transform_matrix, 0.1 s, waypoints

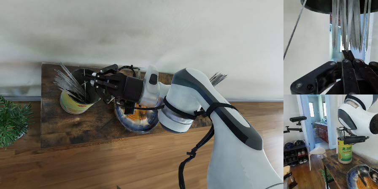R 613 91 292, 31 93 -22, -95 32 1, 4. Camera 447 197 769, 20 -51 -84, -12 -86 49
matrix: -0.084 -0.948 0.306 0.613 -0.208 0.317 0.925 0.091 -0.975 0.014 -0.224 0.292; gripper: 0.004

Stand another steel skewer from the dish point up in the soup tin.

matrix: -0.065 -0.953 0.295 0.616 -0.216 0.302 0.928 0.091 -0.974 -0.003 -0.226 0.292; gripper: 0.000
